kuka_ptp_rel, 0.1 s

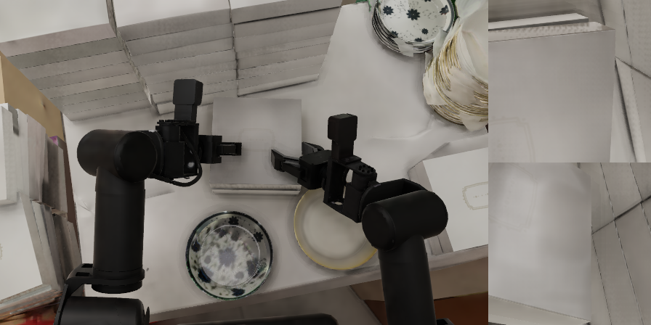R joints -7 -6 3 -107 -29 66 6, 495 -103 86, 60 49 -63, 27 -87 -41, 73. L joints -35 1 -8 -78 45 88 18, 516 36 85, 27 -44 -86, -24 -89 38, 69. Camera 221 14 987, 28 -2 -96, -8 -100 0

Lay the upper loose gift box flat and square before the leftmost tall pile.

R: PTP_REL {A1 -0.20, A2 -1.16, A3 0.93, A4 0.57, A5 -2.36, A6 -1.10, A7 -1.36}
R: GRIP(72.2)
L: PTP_REL {A1 -0.07, A2 1.25, A3 -1.90, A4 0.60, A5 4.16, A6 -1.91, A7 2.20}
L: GRIP(68.1)
